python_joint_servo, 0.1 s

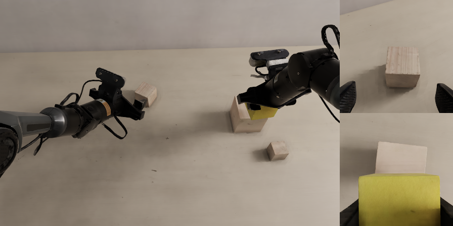R joints 13 95 -69 -2 47 3, 381 -236 153, 35 4 -94, 14 -99 1, 60. L joints -22 115 -54 27 -23 -19, 455 110 81, 72 -40 -56, -49 -87 0, 85. Camera -8 0 684, 56 -1 -83, -1 -100 0
right.servo_j([0.221, 1.666, -1.203, -0.030, 0.825, 0.048])
right.gripper.move(0.060)
left.servo_j([-0.386, 2.015, -0.948, 0.468, -0.405, -0.331])
left.gripper.move(0.085)

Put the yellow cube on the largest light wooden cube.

right.servo_j([0.186, 1.649, -1.139, -0.005, 0.780, -0.003])
right.gripper.move(0.019)
left.servo_j([-0.386, 2.004, -0.933, 0.479, -0.423, -0.333])
